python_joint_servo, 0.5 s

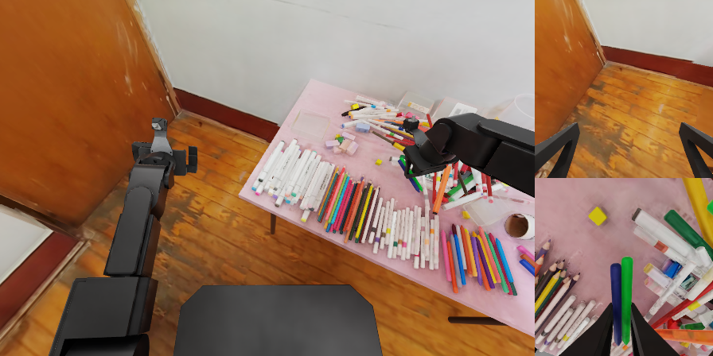R joints -41 50 66 -80 -67 -13 69, 535 -347 64, 1 0 -100, 24 -97 0, 16. L joints 5 -9 1 87 0 0 -34, 604 280 85, 85 10 -52, 2 -99 -16, 99. Torso joints 160. Base. Camera 218 27 594, 50 0 -87, 0 -100 0
right.servo_j([-0.713, 0.867, 1.148, -1.395, -1.171, -0.235, 1.204])
right.gripper.move(0.016)
left.servo_j([0.083, -0.161, 0.009, 1.519, -0.003, -0.006, -0.589])
left.gripper.move(0.099)
torso.move(0.160)
base.move(0.000, 0.000, 0.000)

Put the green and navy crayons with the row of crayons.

right.servo_j([-0.649, 0.943, 1.122, -1.489, -1.211, -0.302, 1.182])
right.gripper.move(0.012)
base.move(0.000, 0.000, 0.002)
